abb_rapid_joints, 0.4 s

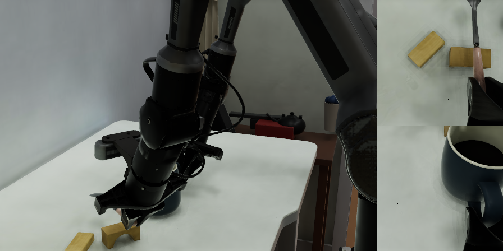R joints 3 147 -67 -89 -45 18, 367 -121 36, 12 71 -70, 98 -18 -1, 15. L joints -26 129 -52 6 -16 2, 359 100 62, 42 -30 -85, -58 -81 0, 11. Camera 45 715 439, 32 -90 -31, -94 -33 0
T_ROB_R: MoveAbsJ [3.3,147.4,-66.6,-88.8,-45.4,18.2], vmax, fine, tool0;
T_ROB_R: g_MoveTo 15.2;
T_ROB_L: MoveAbsJ [-26.0,129.4,-51.5,5.9,-15.8,2.3], vmax, fine, tool0;
T_ROB_L: g_MoveTo 11.1;

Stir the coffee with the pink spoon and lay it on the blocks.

T_ROB_R: g_MoveTo 0.0;
T_ROB_L: MoveAbsJ [-26.1,126.9,-50.5,7.4,-13.5,0.7], vmax, fine, tool0;
T_ROB_L: g_MoveTo 0.0;
